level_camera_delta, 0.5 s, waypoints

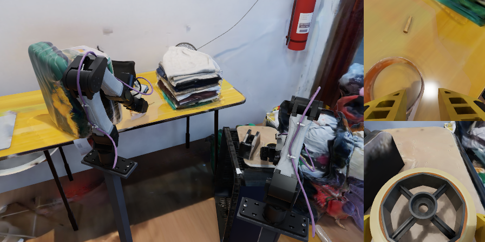R 429 810 904, 6 48 87, 100 3 -9, 89. L -193 663 1061, 29 69 66, 91 2 -42, 27. Camera 721, 0 57 82, 100 0 0

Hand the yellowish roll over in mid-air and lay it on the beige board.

R512505507502509498459 L498499503501498499499
